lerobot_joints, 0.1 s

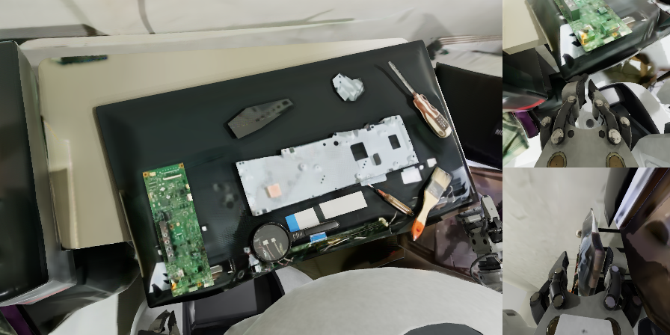R joints -107 -76 134 -48 39 -50 72, 195 -492 27, 100 7 0, 1 -8 -100, 68. L joints 150 -85 -86 -96 103 -5 34, 60 189 8, 82 -28 -50, -33 -94 -1, 0. Camera 177 179 911, 16 -20 -97, -14 -97 18
{"right_j1.pos": -107.0, "right_j2.pos": -76.1, "right_j3.pos": 134.0, "right_j4.pos": -48.5, "right_j5.pos": 39.0, "right_j6.pos": -49.8, "right_j7.pos": 72.3, "right_grip.pos": 56, "left_j1.pos": 149.7, "left_j2.pos": -85.0, "left_j3.pos": -86.3, "left_j4.pos": -95.7, "left_j5.pos": 102.8, "left_j6.pos": -5.2, "left_j7.pos": 34.5, "left_grip.pos": 0}

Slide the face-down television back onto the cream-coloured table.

{"right_j1.pos": -107.0, "right_j2.pos": -76.4, "right_j3.pos": 133.9, "right_j4.pos": -48.5, "right_j5.pos": 39.0, "right_j6.pos": -49.5, "right_j7.pos": 72.4, "right_grip.pos": 22, "left_j1.pos": 149.7, "left_j2.pos": -85.0, "left_j3.pos": -86.3, "left_j4.pos": -95.7, "left_j5.pos": 102.8, "left_j6.pos": -5.2, "left_j7.pos": 34.5, "left_grip.pos": 0}
